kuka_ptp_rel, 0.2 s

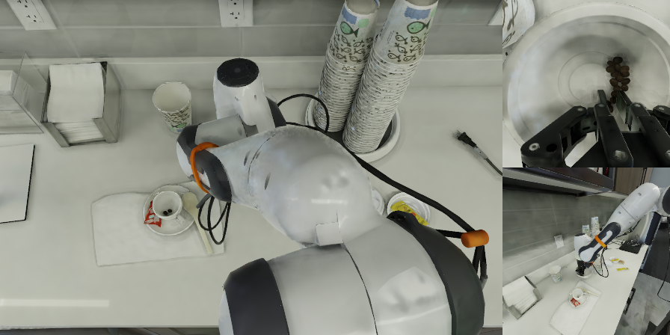R joints 17 44 5 -94 -6 141 8, 645 252 19, 2 0 -100, -31 95 -1, 20. Camera 204 157 893, 44 7 -89, 14 -99 -1

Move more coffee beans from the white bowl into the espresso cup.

PTP_REL {A1 -0.42, A2 0.03, A3 0.41, A4 -0.24, A5 -0.56, A6 0.34, A7 -1.99}
GRIP(18.2)
